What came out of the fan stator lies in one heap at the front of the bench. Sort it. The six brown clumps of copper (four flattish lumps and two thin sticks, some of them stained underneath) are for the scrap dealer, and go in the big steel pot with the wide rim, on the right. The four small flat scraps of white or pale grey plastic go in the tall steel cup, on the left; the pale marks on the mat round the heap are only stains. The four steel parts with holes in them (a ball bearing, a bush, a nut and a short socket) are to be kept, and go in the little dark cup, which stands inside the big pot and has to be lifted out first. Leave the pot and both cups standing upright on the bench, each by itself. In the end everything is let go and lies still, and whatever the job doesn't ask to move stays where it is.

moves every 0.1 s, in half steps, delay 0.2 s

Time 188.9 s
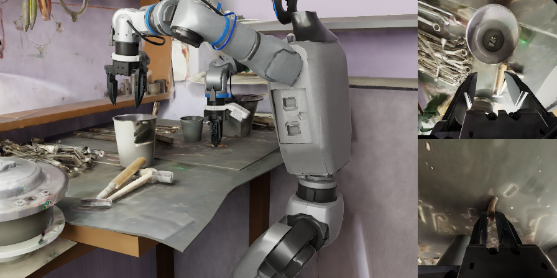C512 R503567544501600499475499403013e537502564 L453531489490599512597512479049e492487455

R500472500500502500490
R501446502
R502422503496526501490
R506416505493548500490
R505424507490566500490
R505436504490572500490
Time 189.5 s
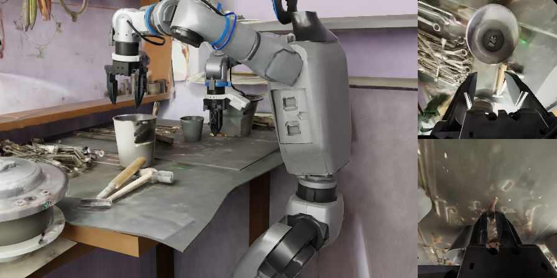C512 R503555546499600500462499408013e540496565 L453531489490599512597512479049e492487455

R506444508490574500490
R505446511491576501490
R505446511491576504490
R502446510492576506490
R502446510493572505490
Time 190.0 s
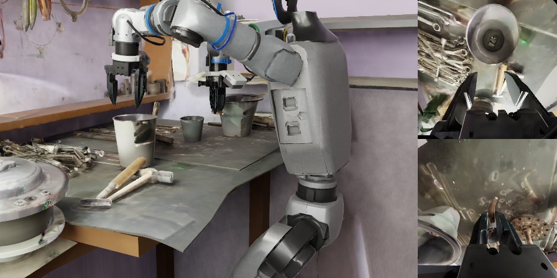C512 R503543549497600495422495437013e547488568 L453531489490599512597512479049e492487455

R502448510493570505490
R502466506495546503490
R501484502497522502490
R499494498
R496494498
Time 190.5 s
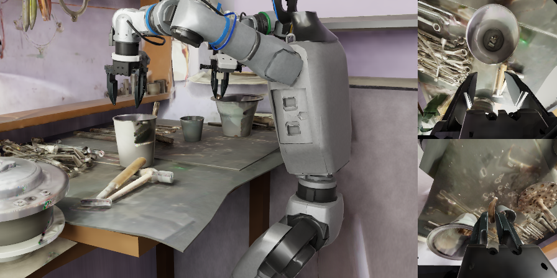C512 R504534552492600495402491480013e552483568 L453531489490599512597512479049e492487455

R496494498
R496494498
R497494500
R497496500
hold
